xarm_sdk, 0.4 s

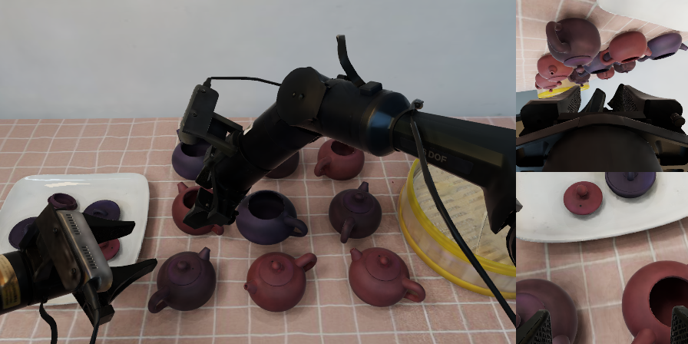R 381 115 114, 6 63 -78, 99 -14 -3, 63. L 307 187 114, 57 -69 -44, 81 54 21, 51. Camera 17 33 554, 69 1 -73, 0 -100 -1
right.set_servo_cartesian([381.4, 114.8, 114.2, -177.8, -39.0, 80.6])
right.set_gripper_position(536)
left.set_servo_cartesian([307.2, 187.5, 114.4, 154.8, 61.0, 101.4])
left.set_gripper_position(440)

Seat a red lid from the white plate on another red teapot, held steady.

right.set_servo_cartesian([411.3, 109.2, 122.2, -179.1, -44.8, 85.3])
right.set_gripper_position(544)
left.set_servo_cartesian([309.0, 249.5, 125.3, 165.4, 58.8, 127.4])
left.set_gripper_position(292)
